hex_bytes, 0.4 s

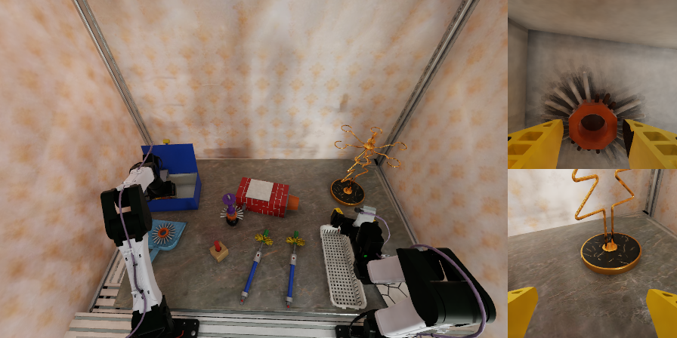R 356 715 441, 16 25 96, 97 13 -19, 93. L -409 794 596, -6 96 28, 98 0 19, 51. Camera 823, -1 72 69, 100 1 0

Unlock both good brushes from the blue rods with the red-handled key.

80080080080080080000087E84B45F80C80382C76E
